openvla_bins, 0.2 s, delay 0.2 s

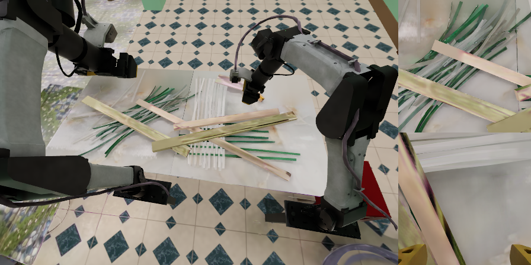R 185 -153 642, -29 42 86, 22 -84 49, 56. L -246 -179 465, 12 -2 99, 99 10 -11, 94. Camera 619, -7 -48 -88

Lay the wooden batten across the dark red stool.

122 134 124 127 121 117 148 128 128 128 128 128 128 255
